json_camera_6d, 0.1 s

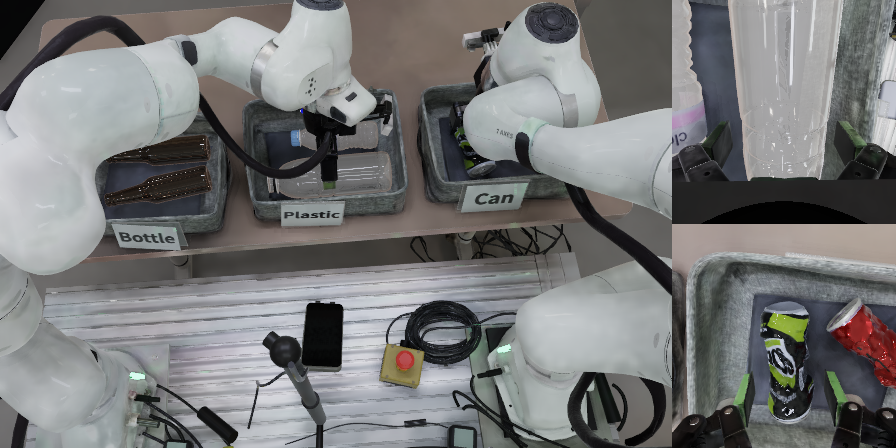R 265 -185 1099, -4 23 97, 97 -21 8, 65. L -16 -100 1104, 3 63 77, 8 77 -63, 87. Camera 1033, 0 -39 -92
{"right": {"position": [0.265, -0.185, 1.099], "rotation": [-0.225, -0.951, 0.213, 0.974, -0.211, 0.085], "gripper": 0.065}, "left": {"position": [-0.016, -0.100, 1.104], "rotation": [0.996, -0.082, 0.031, 0.083, 0.770, -0.633], "gripper": 0.087}}

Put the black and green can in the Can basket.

{"right": {"position": [0.276, -0.203, 1.053], "rotation": [-0.226, -0.949, 0.221, 0.974, -0.212, 0.086], "gripper": 0.064}, "left": {"position": [-0.030, -0.119, 1.055], "rotation": [0.996, -0.077, 0.033, 0.081, 0.770, -0.633], "gripper": 0.087}}
